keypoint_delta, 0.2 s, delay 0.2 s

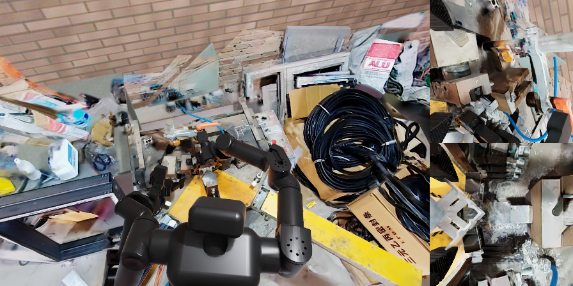R -25 1252 562, -2 99 10, 97 0 25, 87. L -187 1158 504, 18 58 79, 97 1 -23, 105. Camera 1328, 1 87 50, 100 -1 0

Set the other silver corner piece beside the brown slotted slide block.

R500512499511500502489500496
